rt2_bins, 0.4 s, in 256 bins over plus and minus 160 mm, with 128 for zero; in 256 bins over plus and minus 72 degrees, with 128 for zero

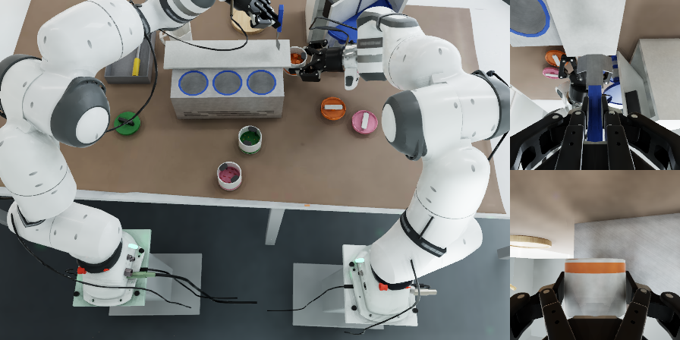R 588 -114 87, 20 89 -41, -98 22 0, 71. L 591 -48 254, 4 -71 -71, 100 5 1, 18. Camera -187 -27 1094, 37 1 -93, 6 -100 1

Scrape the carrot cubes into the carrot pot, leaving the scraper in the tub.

0 128 128 128 128 128 128 167 127 134 129 128 128 128 254
